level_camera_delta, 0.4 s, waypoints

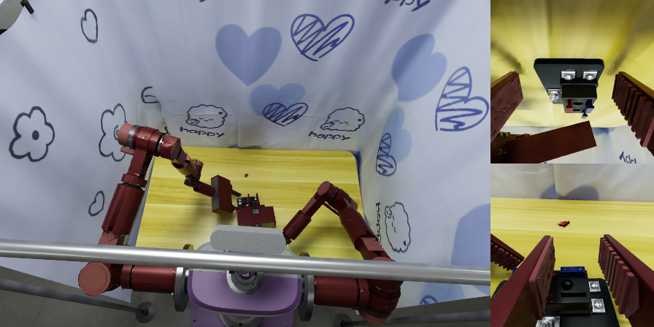R 57 1221 534, -9 24 97, 100 0 9, 31. L -8 1246 517, 64 77 6, -10 1 100, 67. Camera 1270, 2 86 50, 100 -2 0

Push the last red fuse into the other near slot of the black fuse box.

R500500500500500500501 L498505499500500500497
